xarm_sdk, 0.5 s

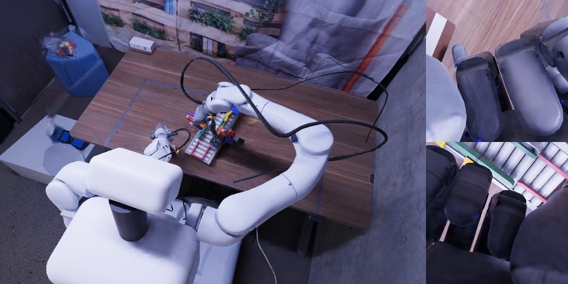R 447 -1 212, 19 -38 -91, -39 -87 28, 78, tips -62 -119 241, -57 -212 241, -19 -136 143, 4 -133 146, 21 -137 140. L 362 224 83, -17 68 -71, 97 25 1, 63, tips -89 129 217, -90 206 217, -35 142 113, -14 142 110, 7 145 107. Camera -170 -242 1221, 48 18 -86, 34 -94 0
right.set_servo_cartesian([446.8, -1.5, 212.3, 162.6, -18.4, -18.7])
right.set_gripper_position(696)
right.move_thumb(-61.6, -119.2, 241.1)
right.move_index(-57.3, -212.3, 240.7)
right.move_middle(-18.9, -135.5, 143.4)
right.move_ring(4.3, -132.6, 146.3)
right.move_little(21.1, -136.9, 139.7)
left.set_servo_cartesian([361.7, 224.1, 82.6, 179.4, -44.6, 105.1])
left.set_gripper_position(573)
left.move_thumb(-89.2, 128.9, 217.4)
left.move_index(-89.6, 206.5, 217.1)
left.move_middle(-35.1, 141.8, 113.4)
left.move_ring(-13.9, 141.7, 109.6)
left.move_little(7.1, 145.1, 107.1)

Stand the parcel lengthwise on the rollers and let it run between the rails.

right.set_servo_cartesian([446.7, -1.4, 212.2, 162.6, -18.5, -18.7])
right.set_gripper_position(712)
right.move_thumb(-61.4, -119.7, 241.1)
right.move_index(-57.0, -211.6, 240.9)
right.move_middle(-18.9, -135.4, 143.7)
left.set_servo_cartesian([382.8, 218.1, 56.5, 180.5, -44.0, 103.4])
left.set_gripper_position(498)
left.move_thumb(-87.4, 133.2, 217.5)
left.move_index(-88.0, 202.6, 217.5)
left.move_middle(-35.1, 141.7, 113.6)
